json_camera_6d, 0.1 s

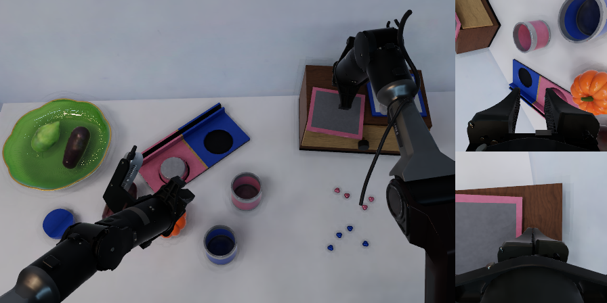R 238 -146 885, -3 10 99, 15 -98 11, 0. L -81 89 741, 45 -16 88, -48 78 39, 27. Camera 855, -2 -49 -87
{"right": {"position": [0.238, -0.146, 0.885], "rotation": [-0.988, -0.152, -0.014, 0.149, -0.983, 0.108], "gripper": 0.000}, "left": {"position": [-0.081, 0.089, 0.741], "rotation": [0.755, 0.597, -0.270, -0.481, 0.785, 0.390], "gripper": 0.027}}

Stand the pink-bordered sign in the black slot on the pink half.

{"right": {"position": [0.245, -0.173, 0.861], "rotation": [-0.987, -0.156, -0.027, 0.156, -0.988, 0.015], "gripper": 0.000}, "left": {"position": [-0.006, 0.063, 0.759], "rotation": [0.766, 0.574, -0.290, -0.399, 0.778, 0.485], "gripper": 0.035}}
